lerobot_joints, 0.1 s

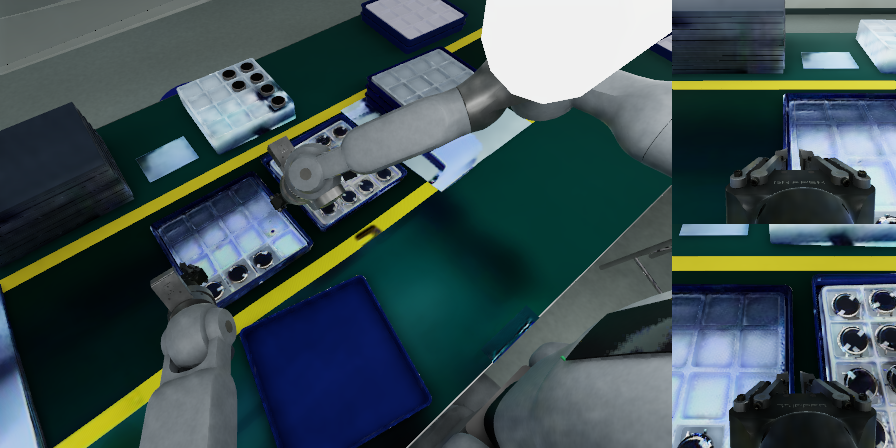R joints 12 87 -81 63 139 -12 54, 647 45 53, 50 0 -87, 1 -100 0, 14. L joints 47 -39 12 -87 -69 18 -26, 646 323 52, 82 0 -57, 0 -100 0, 15. Camera 185 235 760, 41 -31 -86, -61 -79 0
{"right_j1.pos": 12.1, "right_j2.pos": 86.6, "right_j3.pos": -81.4, "right_j4.pos": 63.3, "right_j5.pos": 139.4, "right_j6.pos": -11.6, "right_j7.pos": 53.7, "right_grip.pos": 14, "left_j1.pos": 47.4, "left_j2.pos": -39.3, "left_j3.pos": 11.7, "left_j4.pos": -87.3, "left_j5.pos": -68.5, "left_j6.pos": 18.2, "left_j7.pos": -26.4, "left_grip.pos": 14}

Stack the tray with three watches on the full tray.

{"right_j1.pos": 11.6, "right_j2.pos": 87.4, "right_j3.pos": -81.4, "right_j4.pos": 62.4, "right_j5.pos": 139.3, "right_j6.pos": -11.2, "right_j7.pos": 53.8, "right_grip.pos": 15, "left_j1.pos": 47.6, "left_j2.pos": -39.0, "left_j3.pos": 11.7, "left_j4.pos": -86.2, "left_j5.pos": -68.2, "left_j6.pos": 17.6, "left_j7.pos": -25.3, "left_grip.pos": 15}
